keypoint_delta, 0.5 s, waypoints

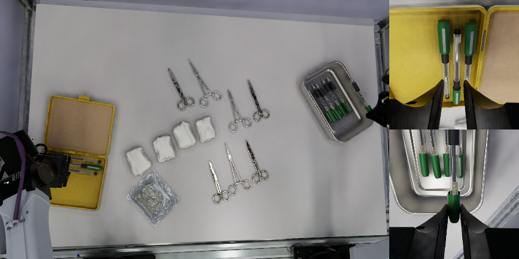R 624 745 133, -23 91 35, 87 3 49, 15. L -250 799 -26, -19 97 11, 16 -8 98, 24. Camera 850, 13 99 10, 99 -13 0

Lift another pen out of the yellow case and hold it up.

R499500500514500507489499493 L500499498502500502500500493
